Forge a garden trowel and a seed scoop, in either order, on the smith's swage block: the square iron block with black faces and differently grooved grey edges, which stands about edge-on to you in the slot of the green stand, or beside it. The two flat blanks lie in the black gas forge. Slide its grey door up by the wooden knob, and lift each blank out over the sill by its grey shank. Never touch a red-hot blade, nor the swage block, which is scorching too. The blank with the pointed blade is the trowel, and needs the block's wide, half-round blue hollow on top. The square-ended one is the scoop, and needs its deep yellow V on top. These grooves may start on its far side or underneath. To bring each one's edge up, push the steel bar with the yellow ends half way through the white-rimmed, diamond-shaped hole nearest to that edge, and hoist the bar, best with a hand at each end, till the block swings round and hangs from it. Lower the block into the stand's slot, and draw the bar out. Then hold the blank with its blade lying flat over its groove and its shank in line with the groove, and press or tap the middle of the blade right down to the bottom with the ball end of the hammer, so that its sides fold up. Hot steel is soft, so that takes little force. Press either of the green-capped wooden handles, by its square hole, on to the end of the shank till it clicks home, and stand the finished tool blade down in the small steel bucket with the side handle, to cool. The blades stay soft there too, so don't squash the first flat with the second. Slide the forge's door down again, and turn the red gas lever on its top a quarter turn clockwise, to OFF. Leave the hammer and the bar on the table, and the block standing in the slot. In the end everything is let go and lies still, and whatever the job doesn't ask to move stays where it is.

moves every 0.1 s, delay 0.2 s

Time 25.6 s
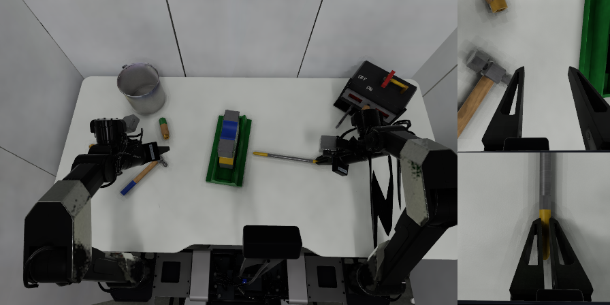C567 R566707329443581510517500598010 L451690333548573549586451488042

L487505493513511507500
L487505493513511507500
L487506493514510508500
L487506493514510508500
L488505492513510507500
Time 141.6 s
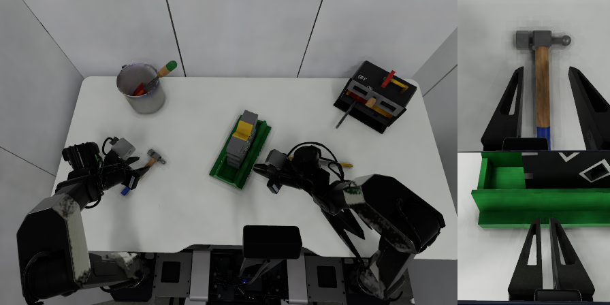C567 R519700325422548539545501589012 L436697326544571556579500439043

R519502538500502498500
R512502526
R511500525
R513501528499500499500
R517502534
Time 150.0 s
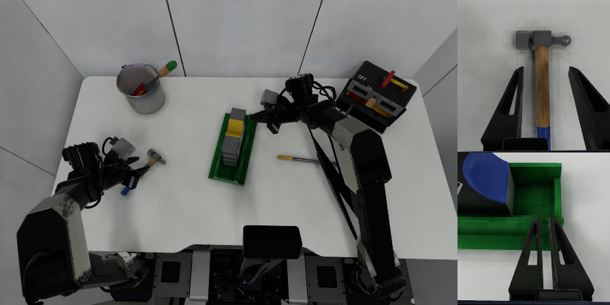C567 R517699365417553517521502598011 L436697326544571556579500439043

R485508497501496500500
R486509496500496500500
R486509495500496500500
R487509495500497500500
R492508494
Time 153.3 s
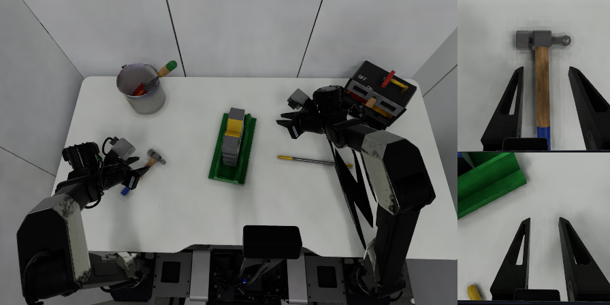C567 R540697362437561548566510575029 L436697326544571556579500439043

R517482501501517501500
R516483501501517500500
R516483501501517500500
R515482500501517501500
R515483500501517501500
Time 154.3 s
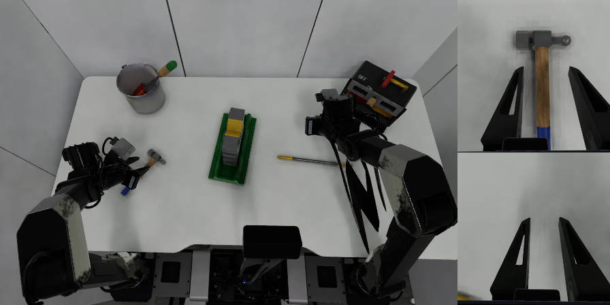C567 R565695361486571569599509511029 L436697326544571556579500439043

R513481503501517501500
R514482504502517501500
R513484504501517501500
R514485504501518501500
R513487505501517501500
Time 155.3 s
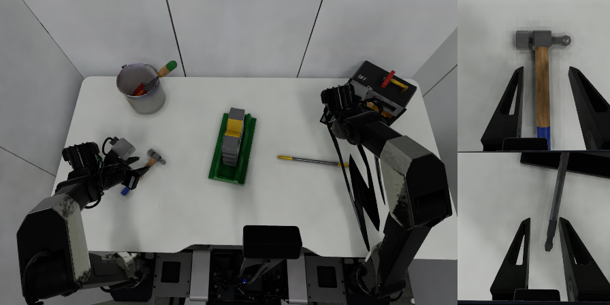C567 R585692359531576557587501451029 L436697326544571556579500439043

R502489506503506502500
R501490505503504502500
R501490505503504502500
R502490505502505501500
R499490506503503502500
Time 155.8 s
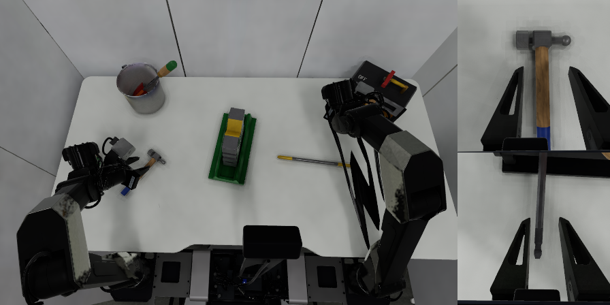C567 R589691359538577551581499441029 L436697326544571556579500439043

R495491506504500502500
R495491505504499502500
R494491505503499503500
R494490505504499503500
R494491505504499502500
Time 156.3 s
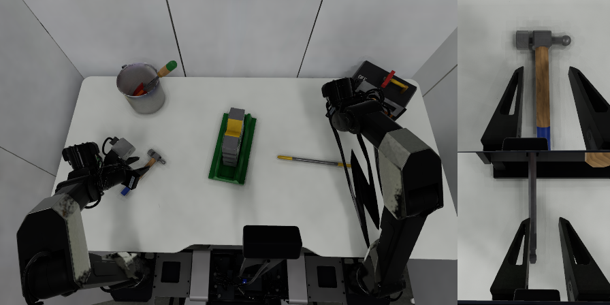C567 R591691359541577548578498437029 L436697326544571556579500439043

R495493503503499502500
R497495502
R497495502
R498497501
hold
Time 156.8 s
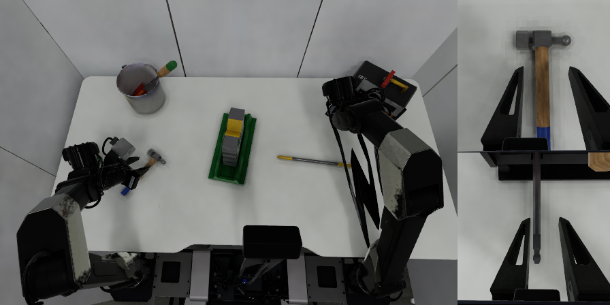C567 R590690360540577550578500437029 L436697326544571556579500439043

hold
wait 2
R501505503 L500505500
R502509506 L500510500
R505516510 L499519499
R508524512 L499525499
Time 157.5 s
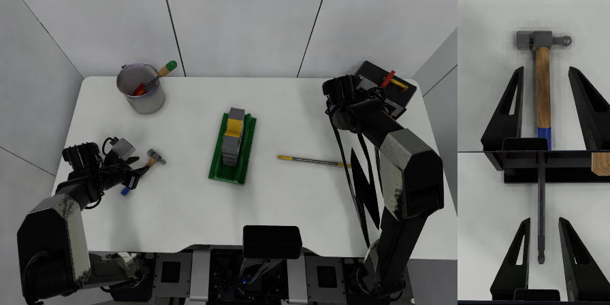C567 R589689361539576552578503438029 L436697326543570557579501439043

R511524511497501500500 L499524499
R510521508497501500500 L500519499
R508513505 L500511499
R505508503 L501507499
R504505501 L500503500
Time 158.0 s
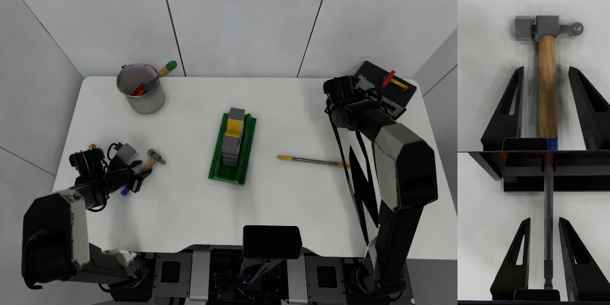C567 R592696366538576552578503437029 L435706326543570557579501439043

R503505500
R503504500499500499471 L500501500500500500460
R503504500499500499471 L500501500500500500460
R503504500499501500484 L500501500500500500471
R502503500499500500493 L500501499500500500486
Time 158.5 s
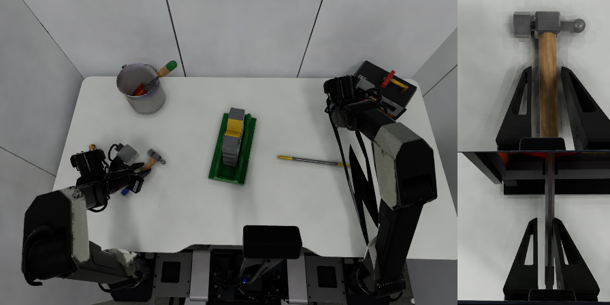C567 R592697366539576552578503438012 L435707326543570557579501439022

R502503500499500500493 L500501499500500500486
R502503500499501500493 L500501500500500500486
R501500500 L500497500
R500497500 L500493499
R500490499 L501485499
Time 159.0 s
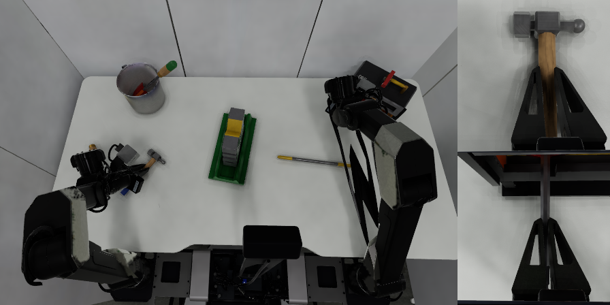C567 R593697367539576552578503437008 L435707326543570557579501439015

R501483499 L500480500
R500480500 L499479503
R500479502 L499482505504500501490
R500484502 L499489503
R499488502503500500493 L500493502
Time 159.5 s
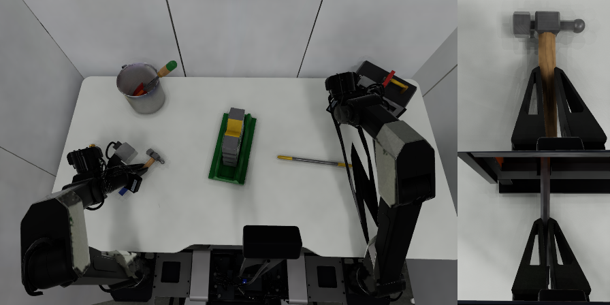C567 R593694366539579548578500438008 L436702325544571555579498439015

R499491501 L500494502
R499491501 L500495502
R500491501 L500495502
R499491501 L500495503
R499491501 L499496502
R500493501 L499498501
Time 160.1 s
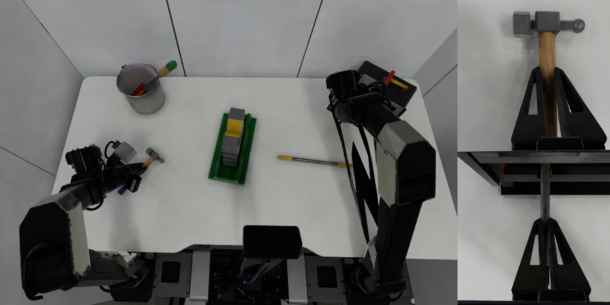C567 R593693366539578548578500437008 L436701325544571555579499439015

R500496501
hold
hold
hold
hold
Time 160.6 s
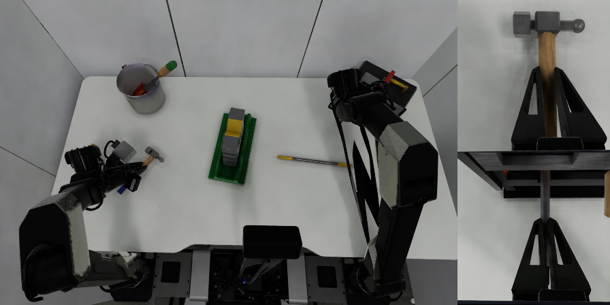C567 R593691366539577550578501437008 L436700325543571556579500439015

R495500493
R490500487
R482500477
R477501471
R478501471
R477500472499497500493
R477499471499496500493
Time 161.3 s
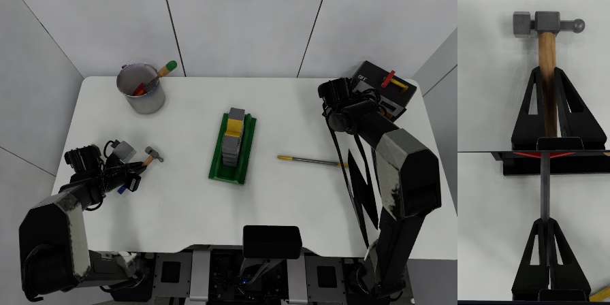C567 R587691358539577550577502437008 L436700325543570556579500439015

R479498474499496500493
R481493479499492499493
R483489484499487499493
R484484489500483500493
R486481494501481500493
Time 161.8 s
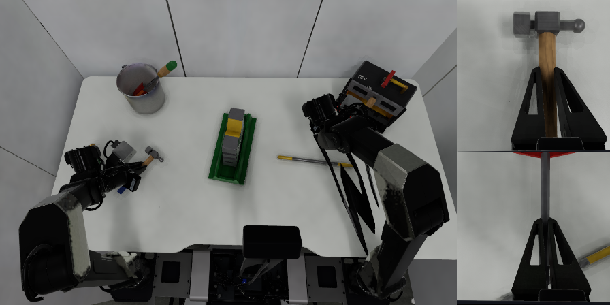C567 R577689347535577553583501444008 L436700325543570556579500439015

R488481496500481500493 L502499501501501501490
R487482496500481501493 L503497501
R487484496500481501493 L509492503505503504490
R487484497501481501493 L514489504509506506490
R488486496500482500493 L520484505513509508490
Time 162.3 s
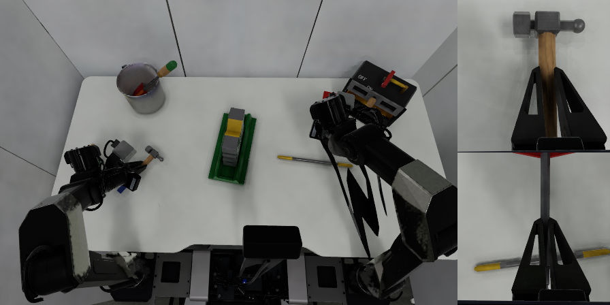C567 R569680345515577561597501475008 L436699326543570557579502438015

R488487497500482500493 L522483505514509509490
R487487497500481501493 L524481504515510509490
R487487497500481501493 L524481504515510509490
R487488497501482500493 L524480505515510509490
R486489497501482500493 L525481505515510510490
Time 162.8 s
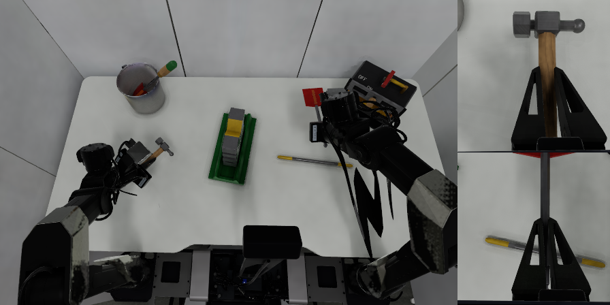C567 R562673344493578563599501510008 L445691329543561566567527431015

R486491496500481501493 L524481505515509509490
R486492496499481501493 L524481505515510509490
R486493496500482500493 L524481505515510509490
R485495497500482500493 L524481506514509509490
R484498497499481500493 L524480506515509509490
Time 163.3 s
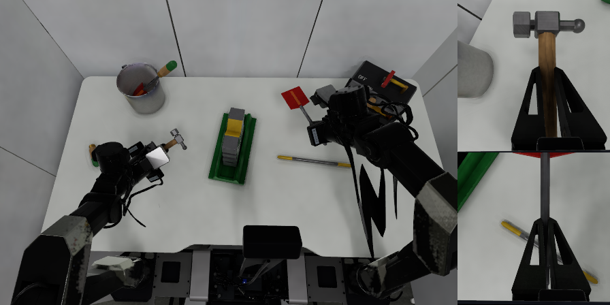C567 R554668342472577557590500543008 L456682332546550574549555433015

R485500497498481500493 L524480507516510509490
R485501497498481500493 L524481507515510508490
R485501497499481501493 L523482507514509508490
R484503497499481501493 L523482507514509509490
R485504497499482500493 L524482507514509509490
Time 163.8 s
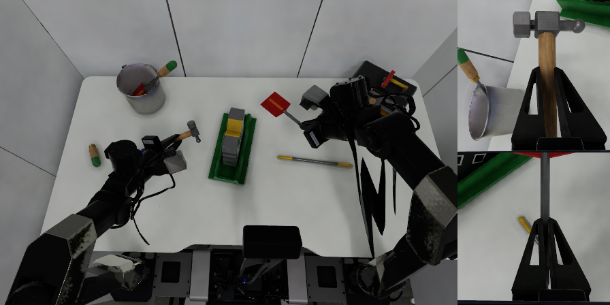C567 R546666339454577544570500572008 L467672335552536577528578445015

R484505497499481500493 L524481508515509508490
R483506496498481500493 L524482508514509508490
R483508496498481500493 L523483508514508508490
R483509496498481500493 L524482508514509508490
R478509498498485500493 L524482507514509509490
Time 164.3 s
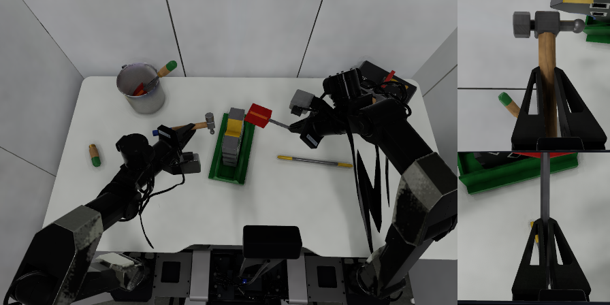C567 R539667337442577527542499591008 L478662338560525576507593465015

R475509499498488501493 L523483507514509508490
R481507499499492501493 L515489505508505504490
R483507500498496500493 L513493505506504504490
R483505501 L513494504507505505490
R482505501 L514494504507505504490
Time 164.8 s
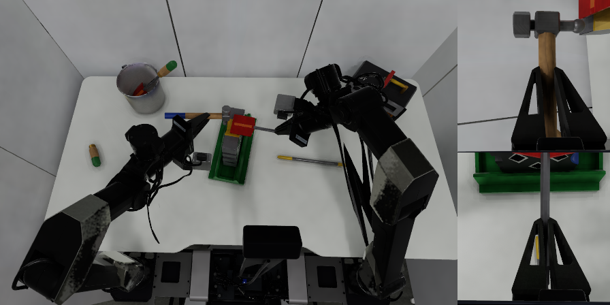C567 R530670337439578514523500597008 L487655341567516572491599486015

R488505500 L509497503505503503490
R492504499 L508501502504502502490
R493504499 L507505502503502502490
R493502499 L507508502502502502490
R495503499 L504508501
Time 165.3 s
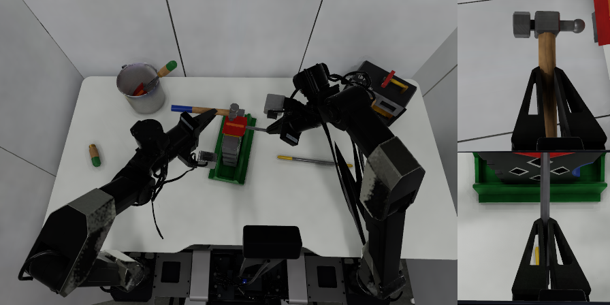C567 R525671338439578513522500598008 L492652342571512570485599498015

R497503499 L503508500
R498503499 L502508500
R498503499 L502510500
R498503498 L501508500
R498502498 L501505500
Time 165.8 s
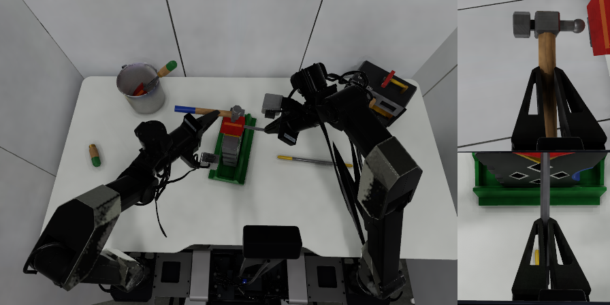C567 R524671339438578514521500598008 L493655342571512569484599499015

R499501498 L501502500
hold
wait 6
R500501500 L500502500501500500490
L500504500
R500501500501500501493 L500508500
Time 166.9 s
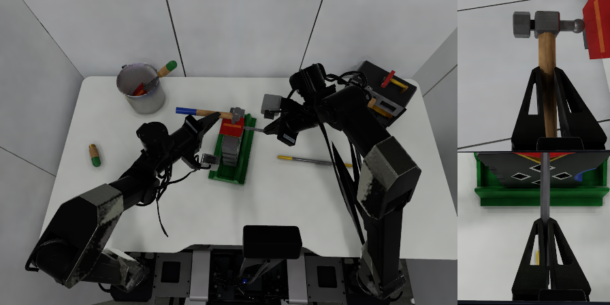C567 R524671338438578512521501598008 L493656342572512569484599499015

R501502500 L500510500
R502502499 L500510500
R502501499 L500509500
R501501500 L500507500
L500506500
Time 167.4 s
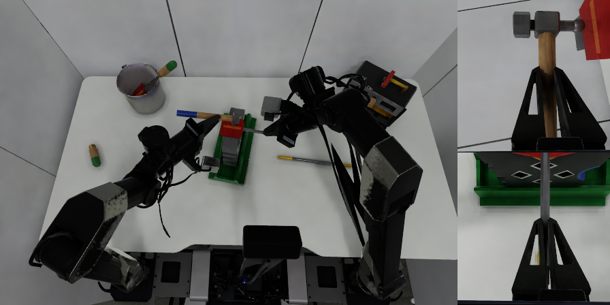C567 R524673338438577512521501598008 L493660342572512569484599500015

R501502501 L500507500
R501503501 L500507500
R502504501 L500509500
R502506500 L499510500
R502507500 L499511500
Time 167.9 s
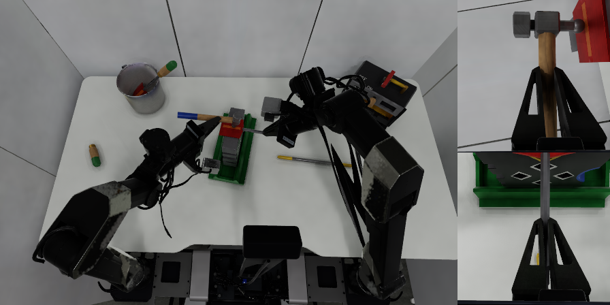C567 R523673338437577513521500598008 L493662342572511569484599501015

R502508500 L499511500
R502510500 L500514500
R502510500 L500516500497500502490
R503511500 L500516500497500502490
R503510500 L500516500497500502490
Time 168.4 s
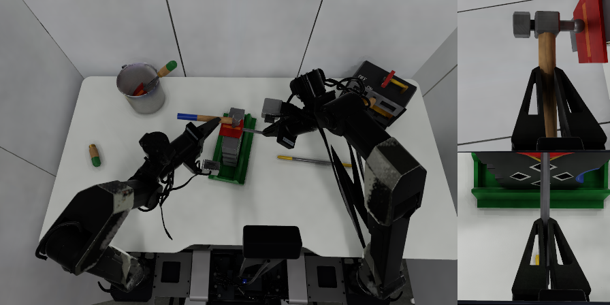C567 R523674338436576514521499598008 L493662342572508569486599504015

R504508500 L501514500497500502490
R505507499 L502513499497500502490
R505506499 L502511499497500502490
R505506499 L502510499497500502490
R503504500 L500508500
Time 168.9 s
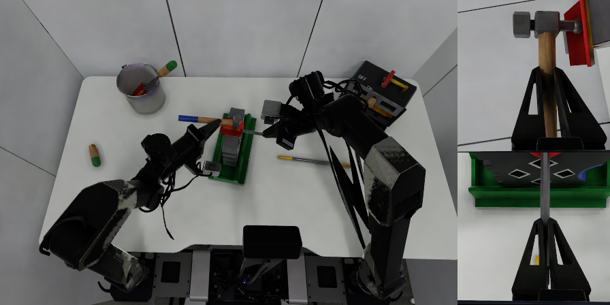C567 R523676338436576514521499598008 L494664342572508569486599503015

R502503500 L498508501
R500503500 L497508501
R499504500 L496508501
R500503501 L496507501
R499503501 L496507501
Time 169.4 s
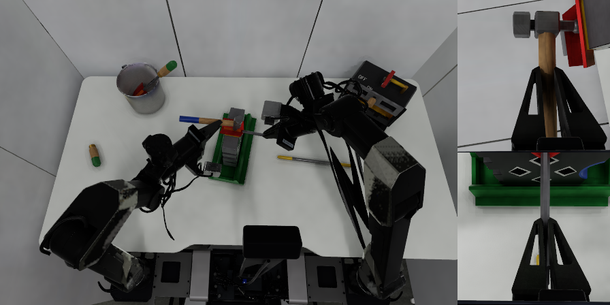C567 R524677338437576513521500598008 L494665342572509569485599503015

R499503501 L497507501
R500503501 L497507500
R500503500 L498507500
R500503500 L498508500
R500503500 L498507500
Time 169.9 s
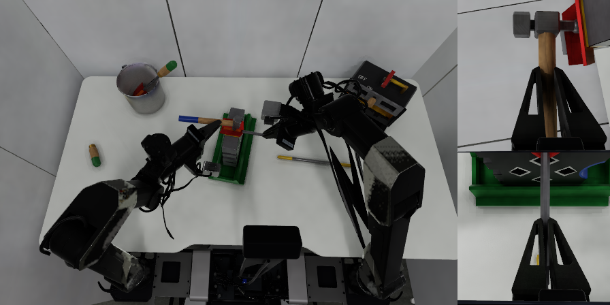C567 R524677338437576513521500598008 L494665342572509568485599503015

L499506500
L499504500
L500504500
L500504500
L500503500
L500503500
L500503500
L500503500
L500503500
L500503500
L500495500
L500486500
L497473500499499499490
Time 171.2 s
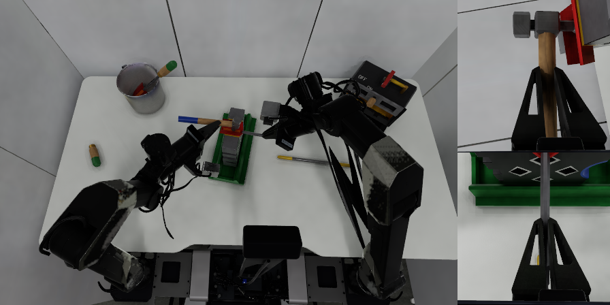C567 R523677338437577513521501598008 L493666342572510568484599502015

L494460501500498497490
L487460502500494492490
L481464502499491488490
L476473503498489486490
L473480503497489485490
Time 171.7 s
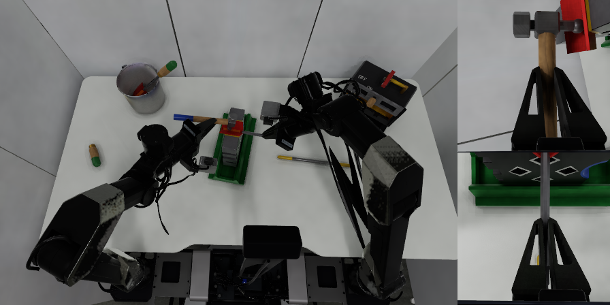C567 R523677338437577513521501598008 L490664343568521570484598487015

L471485502497488485490
L471487502497488486490
L472487501497488486490
L472486502497487486490
L471487501497488486490
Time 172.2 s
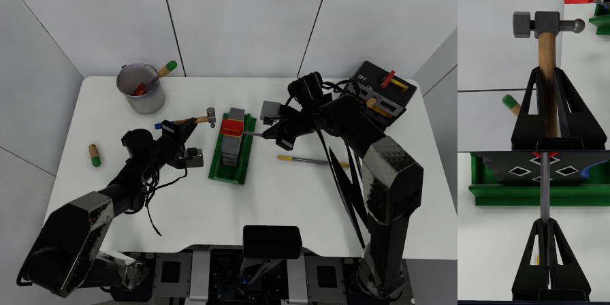C567 R523677338437577513521501598008 L476666344556524579507594467015

L471489500497488486490
L471490500496488486490
L472491499496488486490
L472491499497488487490
L472492499497488488490
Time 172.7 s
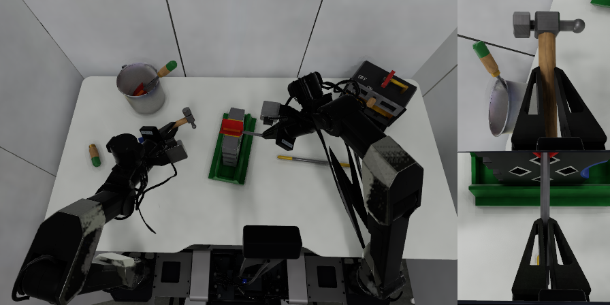C567 R523677338437577513521501598008 L462672344542531585533582453015

L473492499497488487490
L473493499497488487490
L473494498496488488490
L473494498496488488490
L474494498497488488490
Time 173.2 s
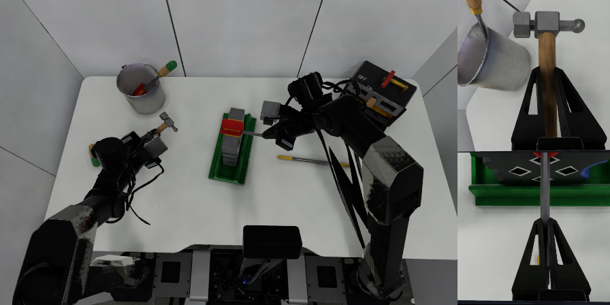C567 R523677338437577513521501598008 L447679342530542586558563449015

L474494499497488489490
L474496499497488489490
L474496499497488489490
L474497500497488489490
L474500500496488489490
